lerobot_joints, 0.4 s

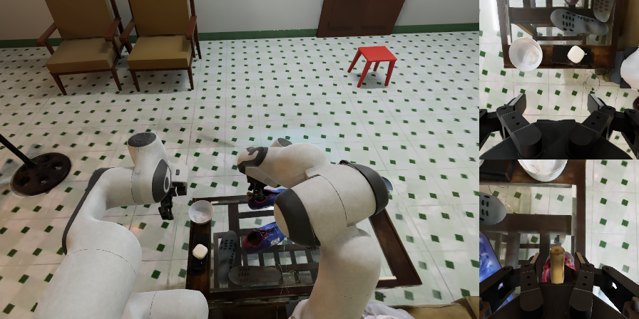R joints 46 11 -31 -136 45 141 -159, 483 -57 117, -1 37 -93, 100 4 0, 47. L joints 1 -40 0 -153 0 113 46, 332 237 304, 0 0 -100, -100 0 0, 85. Camera -118 11 1061, 65 -2 -76, -6 -100 -2
{"right_j1.pos": 46.1, "right_j2.pos": 11.1, "right_j3.pos": -31.5, "right_j4.pos": -135.9, "right_j5.pos": 45.5, "right_j6.pos": 141.3, "right_j7.pos": -159.0, "right_grip.pos": 55, "left_j1.pos": 0.8, "left_j2.pos": -40.0, "left_j3.pos": 0.4, "left_j4.pos": -153.0, "left_j5.pos": 0.2, "left_j6.pos": 112.7, "left_j7.pos": 46.0, "left_grip.pos": 100}

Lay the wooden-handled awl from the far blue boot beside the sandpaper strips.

{"right_j1.pos": 46.6, "right_j2.pos": 11.2, "right_j3.pos": -31.8, "right_j4.pos": -135.8, "right_j5.pos": 45.3, "right_j6.pos": 141.4, "right_j7.pos": -158.6, "right_grip.pos": 50, "left_j1.pos": 0.8, "left_j2.pos": -40.0, "left_j3.pos": 0.4, "left_j4.pos": -153.0, "left_j5.pos": 0.2, "left_j6.pos": 112.7, "left_j7.pos": 46.0, "left_grip.pos": 100}
